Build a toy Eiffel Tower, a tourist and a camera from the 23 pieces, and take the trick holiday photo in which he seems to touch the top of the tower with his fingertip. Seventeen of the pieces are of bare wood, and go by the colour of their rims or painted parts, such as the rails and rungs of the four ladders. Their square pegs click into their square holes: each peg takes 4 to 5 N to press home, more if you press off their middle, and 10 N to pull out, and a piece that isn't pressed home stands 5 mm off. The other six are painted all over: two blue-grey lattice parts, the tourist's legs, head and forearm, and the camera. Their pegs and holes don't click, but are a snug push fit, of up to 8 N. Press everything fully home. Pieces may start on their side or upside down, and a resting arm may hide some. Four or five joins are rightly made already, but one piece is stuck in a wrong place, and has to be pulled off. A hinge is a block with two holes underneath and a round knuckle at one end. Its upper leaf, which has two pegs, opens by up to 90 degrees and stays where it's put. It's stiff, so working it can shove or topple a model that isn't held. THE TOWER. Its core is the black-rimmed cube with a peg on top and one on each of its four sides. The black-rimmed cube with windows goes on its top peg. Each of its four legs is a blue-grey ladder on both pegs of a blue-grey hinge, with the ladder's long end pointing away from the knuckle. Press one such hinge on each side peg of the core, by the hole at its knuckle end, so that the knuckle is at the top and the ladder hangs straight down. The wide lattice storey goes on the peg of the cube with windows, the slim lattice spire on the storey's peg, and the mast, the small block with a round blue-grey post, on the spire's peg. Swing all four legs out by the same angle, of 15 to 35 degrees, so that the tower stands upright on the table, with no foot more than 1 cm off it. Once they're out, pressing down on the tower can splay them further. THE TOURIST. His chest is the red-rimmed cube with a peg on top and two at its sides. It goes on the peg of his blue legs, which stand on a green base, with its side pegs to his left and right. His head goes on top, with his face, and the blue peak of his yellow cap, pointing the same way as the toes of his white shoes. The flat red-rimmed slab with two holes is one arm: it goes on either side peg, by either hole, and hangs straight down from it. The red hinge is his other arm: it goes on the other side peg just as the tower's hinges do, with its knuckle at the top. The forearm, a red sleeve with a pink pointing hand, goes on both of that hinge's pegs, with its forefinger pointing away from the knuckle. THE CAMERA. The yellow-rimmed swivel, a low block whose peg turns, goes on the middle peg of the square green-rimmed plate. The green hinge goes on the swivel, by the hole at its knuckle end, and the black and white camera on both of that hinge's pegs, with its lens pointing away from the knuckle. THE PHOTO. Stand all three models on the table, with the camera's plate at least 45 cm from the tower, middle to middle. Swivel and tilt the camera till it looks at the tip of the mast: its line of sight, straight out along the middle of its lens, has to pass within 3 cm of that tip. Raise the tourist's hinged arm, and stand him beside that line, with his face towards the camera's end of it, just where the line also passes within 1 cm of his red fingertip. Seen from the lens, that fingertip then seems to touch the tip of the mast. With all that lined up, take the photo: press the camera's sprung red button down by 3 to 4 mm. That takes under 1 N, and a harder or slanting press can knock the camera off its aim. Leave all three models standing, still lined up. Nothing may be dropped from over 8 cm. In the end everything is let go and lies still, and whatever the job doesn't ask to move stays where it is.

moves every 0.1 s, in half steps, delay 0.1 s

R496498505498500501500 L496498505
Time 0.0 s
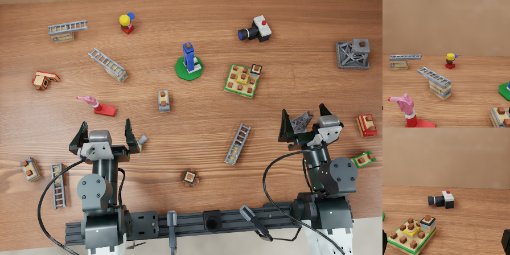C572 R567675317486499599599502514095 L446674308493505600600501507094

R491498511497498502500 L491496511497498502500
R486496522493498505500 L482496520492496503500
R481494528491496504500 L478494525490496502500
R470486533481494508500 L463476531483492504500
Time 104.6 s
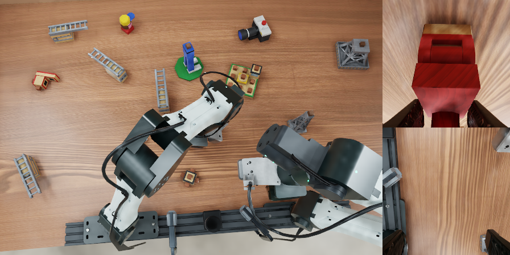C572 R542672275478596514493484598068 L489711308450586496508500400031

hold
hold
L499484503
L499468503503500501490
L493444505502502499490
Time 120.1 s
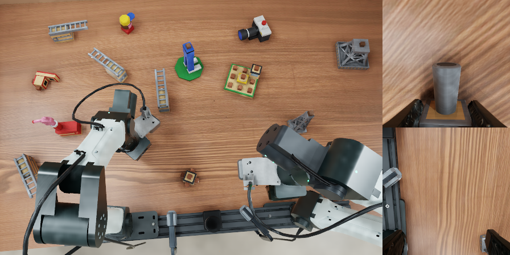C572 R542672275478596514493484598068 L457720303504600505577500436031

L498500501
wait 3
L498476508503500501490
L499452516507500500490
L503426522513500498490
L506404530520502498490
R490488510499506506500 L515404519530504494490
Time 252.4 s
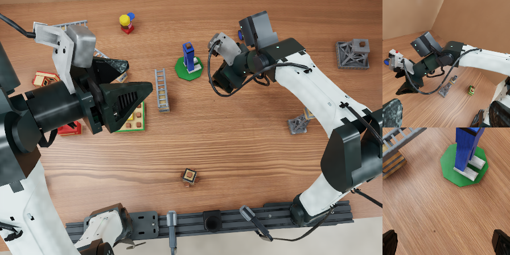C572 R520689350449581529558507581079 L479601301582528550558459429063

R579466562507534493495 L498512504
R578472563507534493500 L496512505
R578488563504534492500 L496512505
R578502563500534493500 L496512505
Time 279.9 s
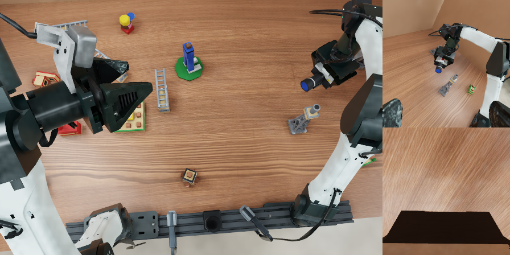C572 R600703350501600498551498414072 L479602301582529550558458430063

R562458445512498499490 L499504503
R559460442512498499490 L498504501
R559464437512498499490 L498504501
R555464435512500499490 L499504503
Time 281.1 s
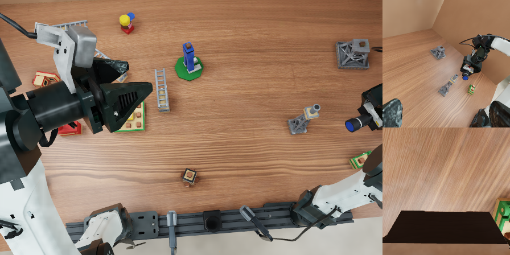C572 R624698313503600500540499409072 L479602301582529550558458430063

R517486420509500496490 L498504501
R513490420509498496490 L498504501
R509494428508498494490 L499504503
R504494439508498494490 L499504503
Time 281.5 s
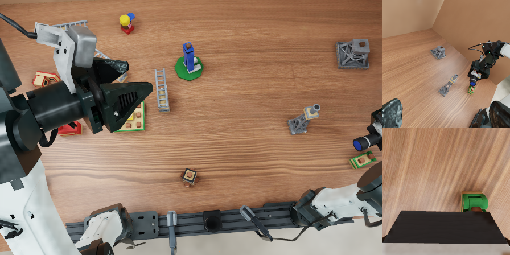C572 R627698301503600501537499407072 L479602301582529550558458430063

R501492456509496496490 L498504501
R501502470508496497490 L497504502
R500510486508494497490 L498504501
R499516491508494497490 L499504503
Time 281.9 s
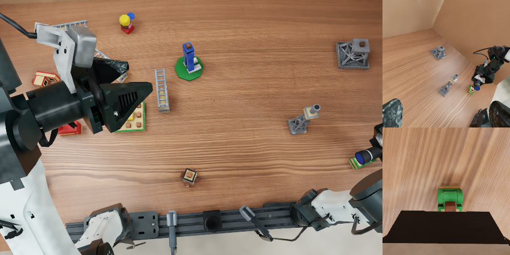C572 R627700295504600501536500407072 L479602301582529550558458430063

R497512492508496497490 L499504503
R497508492508498497490 L498504501
R498500497508498497490 L498504501
R499500498508498497490 L499504503
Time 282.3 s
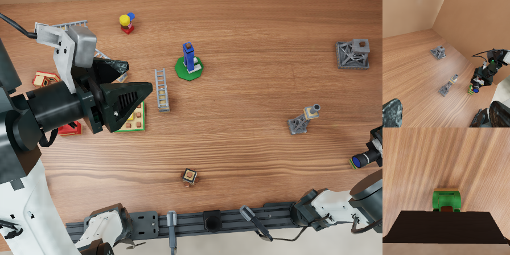C572 R627704294504600501537499407072 L479602301582529550558458430063

R500502500508496497490 L499504503
R500506500508496497490 L498504501
R500502500508498497490 L497504502
R499498498506498498490 L498504501
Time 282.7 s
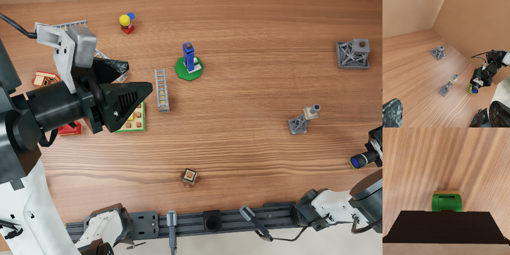C572 R627706294505600502537500407072 L479602301582529550558458430063

R499494498506498498490 L499504503
R500494500506498498490 L499504503
R500494500506498498490 L498504501
R500494500506498498490 L498504501
R500494500506498498490 L499504503
R500494500506498498490 L499504503
R500492500506498498490 L498504501
R500492500506498498490 L497504502
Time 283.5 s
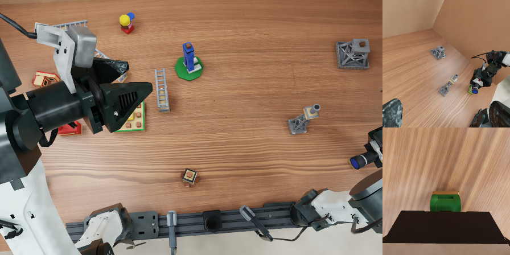C572 R627706293505600502537500407072 L479602301582529550558458430063

R498494501 L498504501
R498498501 L499504503
L499504503
R499498503 L498504501
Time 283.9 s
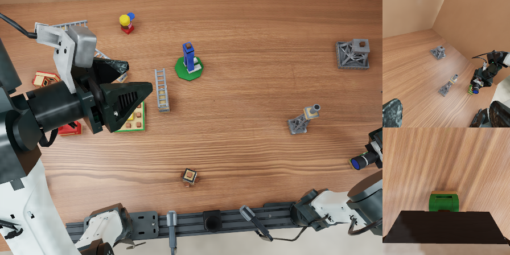C572 R627705293506600503538500407072 L479602301582529550558458430063

R498498504 L497504502
R498498504 L498504501
R497502502501500502490 L499504503
R497506502499500503490 L499504503
R495510503499498503490 L499504503
R492512506499496506490 L499504503
R493512505499496506490 L498504501
R493510505 L497504502
R495510503 L499504503
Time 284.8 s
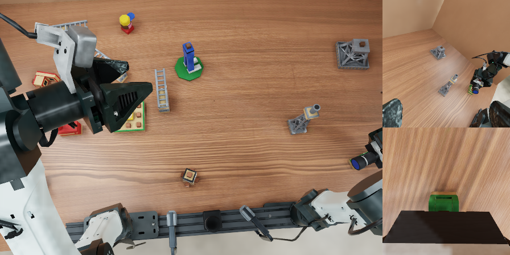C572 R627706293506600503538500408072 L479602301582529550558458430063

R495510503 L499504503
R495510503 L498504501
R495510503 L497504502
R495510503 L498504501
R495508503 L498504501
R497504502 L499504503
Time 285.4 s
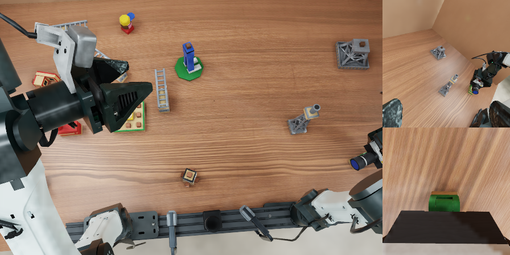C572 R627707293504600502539500408072 L479602301582529550558458430063

L501504502
L499504503
L498504501
L497504502
R498504501 L498504501
R499506498498502501490 L499504503
R497508499498502504490 L499504503
R496510498 L498504501
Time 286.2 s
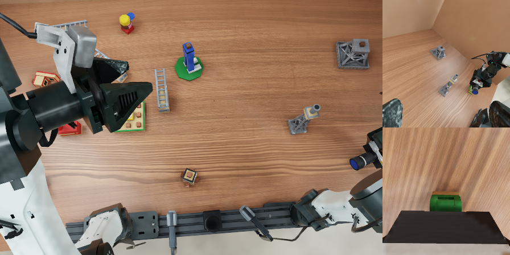C572 R627707293503600502539501408072 L479602301582529550558458430063

R496510498496502505490 L498504501
R497510499 L498504501
R497510499496502505490 L499504503
R497508499 L499504503
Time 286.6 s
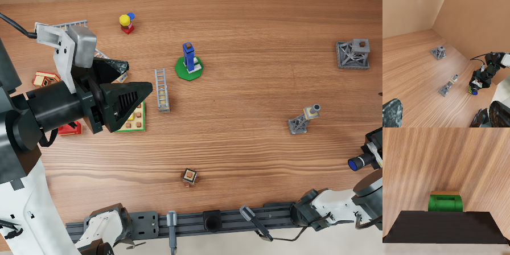C572 R626709293500600500539500408072 L479602301582529550558458430063

R500502500 L498504501
R500496500 L498504501
L498504501
R501496502 L499504503
L499504503
L498504501
L498504501
L499504503
R501496502 L499504503
R502496503 L498504501
R502496503 L498504501
R504496502 L498504501
R504496502 L499504503
R502496503 L499504503
R502496503 L498504501
R497512495497502499490 L498504501
R490528490496502501490 L498504501
R488528486494502502490 L498504501
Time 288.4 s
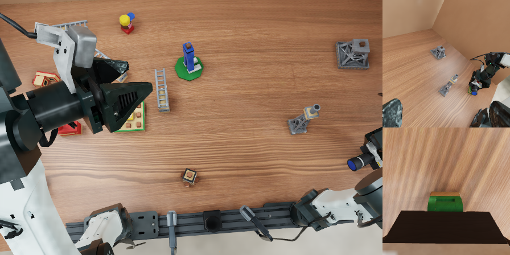C572 R626710293500600500539500408072 L479602301582529550558458430063

R480532482490500507490 L498504501
R477534477488500511490 L499504503
R477534477490500510490 L501504502
R477534477490500510490 L498504501
R483522485492500506490 L498504501
R490512492497500502490 L498504501
R495506496498500501490 L499504503
R497500499502500499490 L498504501
L498504501
L498504501
L499504503
hold
L498504501
L498504501
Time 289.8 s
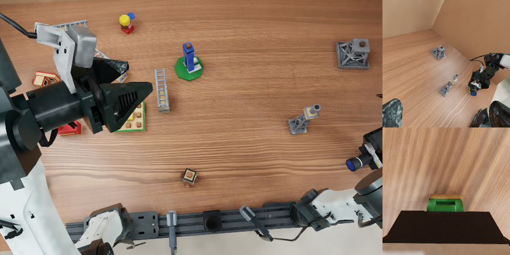C572 R626711293501600501539500408072 L479602301582529550558458430063

L499504503
L499504503
L498504501
L498504501
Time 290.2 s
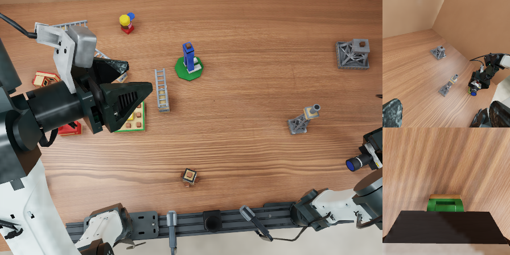C572 R625711293501600501539501408072 L479602301582529550558458430063

L498504501
L499504503
L499504503
R497484499 L498504501
R498466501 L498504501
R498440501 L499504503
R507412510507500493490 L499504503
R492392513511496488490 L498504501
R467388506511492488490 L498504501
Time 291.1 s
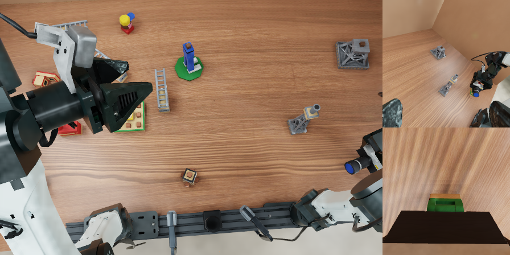C572 R619701290496600497541499409072 L479602301582529550558458430063

R450408505510492490490 L498504501
R448424509510494490490 L499504503
R448438512509494492490 L499504503
R441444514509496492490 L498504501
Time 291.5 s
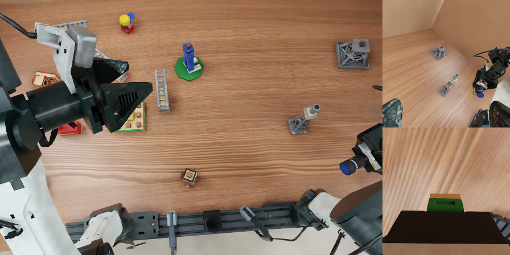C572 R608692288497600498547499412072 L479602301582529550558458430063

R438448516510496493490 L498504501
R438452516508498494490 L498504501
R436456520508500494490 L499504503
R434458524510500493490 L499504503
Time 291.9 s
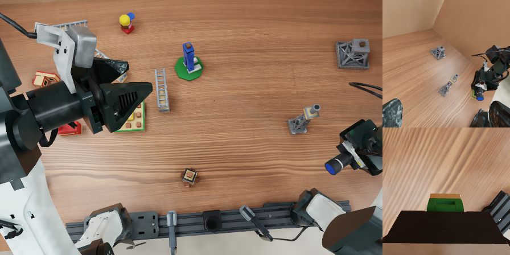C572 R596686289499600499553500416072 L479602301582529550558458430063

R438460526511502495490 L498504501
R434462528512504496490 L498504501
R431464531512504496490 L498504501
R430464532513504498490 L499504503
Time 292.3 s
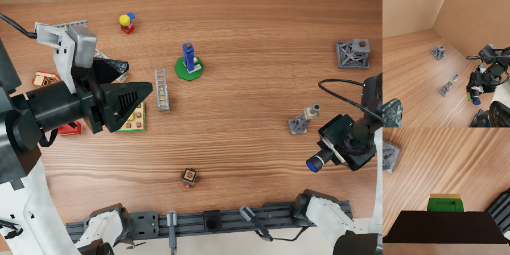C572 R582684292499600500560501420072 L479602301582529550558458430063

R427466528512506499490 L498504501
R424468528508506502490 L498504501
R423472526506506501490 L498504501
R422478525503506501490 L499504503
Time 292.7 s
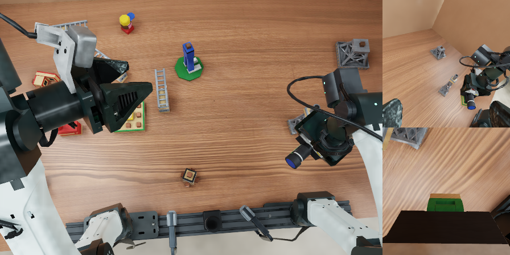C572 R567682295499600502565502424072 L479602301582529550558458430063

R419482524503506501490 L499504503
R419482524503506501490 L498504501
R418486530503506501490 L498504501
R416488536506504501490 L498504501
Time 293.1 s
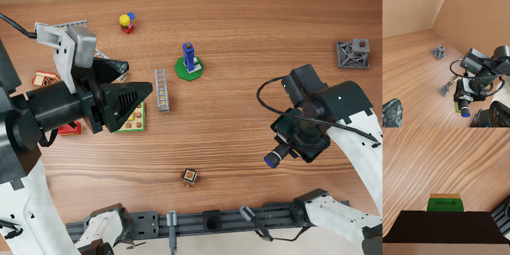C572 R555682296501600499567499426072 L479602301582529550558458430063

R415490539506502501490 L499504503
R415492539507502503490 L499504503
R415494542507500503490 L498504501
R416496541507500503490 L498504501
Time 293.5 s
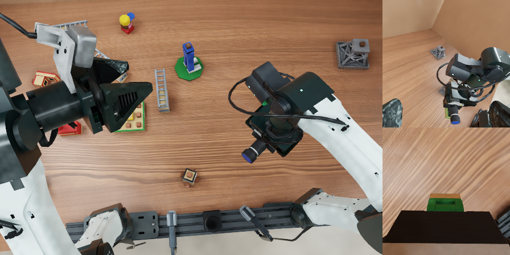C572 R542684300502600499570498428072 L479602301582529550558458430063

R414500545507498503490 L499504503
R414502545507498503490
R415504546505498504490 L498504501
R415508546505498504490 L497504502
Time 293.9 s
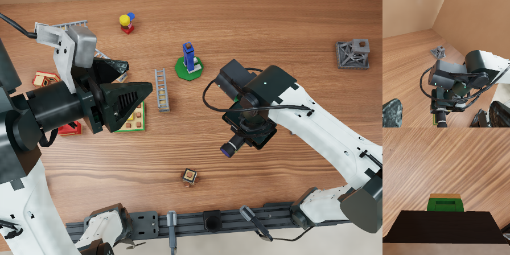C572 R528688305502600499573497431072 L479602301582529550558458430063

R417510548505496504490 L498504501
R417512545505496504490 L499504503
R419518549505494504490 L499504503
R419522549508494504490 L498504501
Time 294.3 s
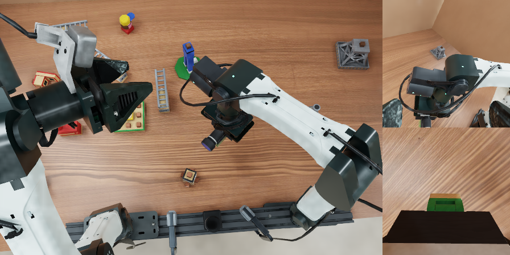C572 R517692310502600499575497434072 L479602301582529550558458430063

R422526549507494503490 L498504501
R433534547505494504490 L499504503
R444538546505496504490
R457536540505498504490 L498504501
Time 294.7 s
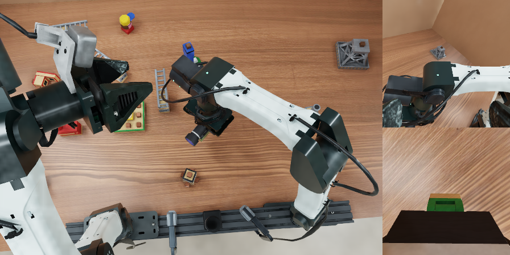C572 R507701316502600499577498436072 L479602301582529550558458430063

R466520531505498504490 L498504501
R474516523505498504490 L499504503
R479514519505498504490 L499504503
R483518517505498504490 L498504501
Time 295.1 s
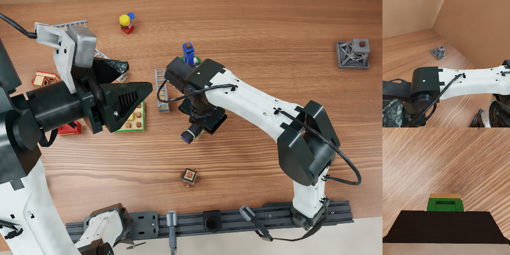C572 R504704318501600501577500436072 L479602301582529550558458430063

R490524510 L497504502
R496526505 L498504501
R498526504 L499504503
R496524505 L499504503
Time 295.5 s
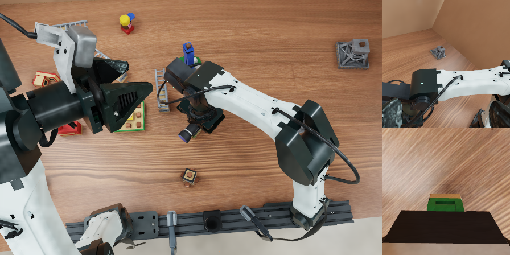C572 R504707319499600502577502436072 L479602301582529550558458430063

R496520505 L498504501
R496518505 L498504501
R496516505 L499504503
R495514506 L499504503
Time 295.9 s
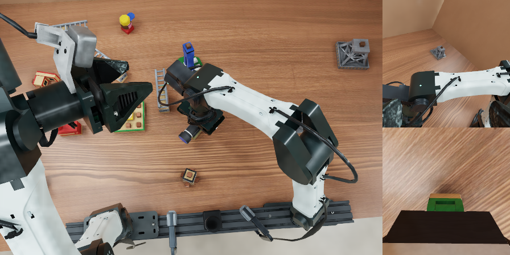C572 R504709319500600502577501436072 L479602301582529550558458430063

R496514505 L498504501
R496512505 L497504502
R496510505 L498504501
R495508506 L499504503
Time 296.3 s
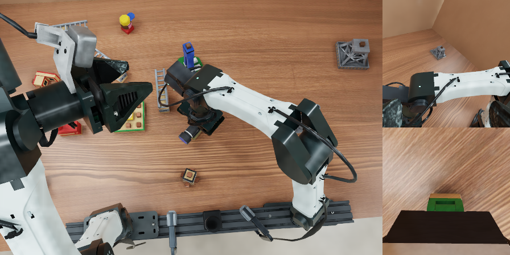C572 R504710319500600502577501436072 L479602301582529550558458430063

R495508506
R495508506 L499504503
R495508506 L498504501
R495506506 L498504501
R495506506 L499504503
R495504506 L498504501
R495502506 L498504501
